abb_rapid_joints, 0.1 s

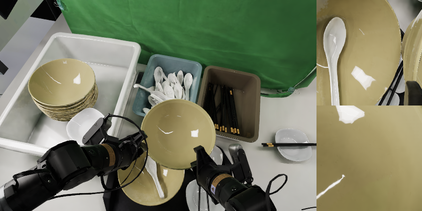R joints 38 79 -64 -2 45 97, 286 -73 208, 43 36 -83, -65 -51 -56, 4. L joints -39 75 -71 3 56 -94, 278 86 248, 45 -32 -83, 62 -55 55, 25. Camera 143 -7 774, 46 13 -88, 25 -97 -1
T_ROB_R: MoveAbsJ [38.3,78.8,-63.9,-1.6,44.6,97.0], vmax, fine, tool0;
T_ROB_R: g_MoveTo 3.8;
T_ROB_L: MoveAbsJ [-38.9,75.3,-70.7,3.3,55.8,-94.1], vmax, fine, tool0;
T_ROB_L: g_MoveTo 24.7;

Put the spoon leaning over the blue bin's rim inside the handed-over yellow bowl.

T_ROB_R: g_MoveTo 0.0;
T_ROB_L: MoveAbsJ [-25.5,78.2,-74.4,-0.9,56.9,-63.7], vmax, fine, tool0;
T_ROB_L: g_MoveTo 26.4;
